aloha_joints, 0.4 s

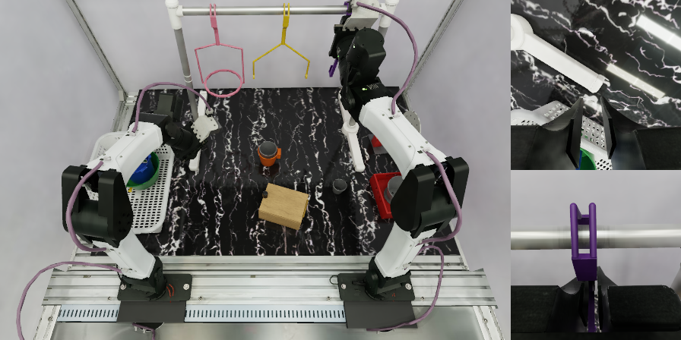R joints 15 105 96 18 15 -2, 567 -199 408, 99 0 16, 0 -100 -1, 9. L joints -9 99 76 -43 16 48, 387 226 106, 35 -34 -87, -85 -51 -14, 20. Camera -119 10 850, 51 2 -86, 0 -100 -2
[-0.156, 1.733, 1.331, -0.742, 0.283, 0.843, 0.24, 0.253, 1.826, 1.684, 0.306, 0.262, -0.043, 0.10]

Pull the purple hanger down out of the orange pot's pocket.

[-0.156, 1.733, 1.331, -0.742, 0.283, 0.843, 0.24, 0.241, 1.866, 1.698, 0.324, 0.249, -0.039, 0.00]
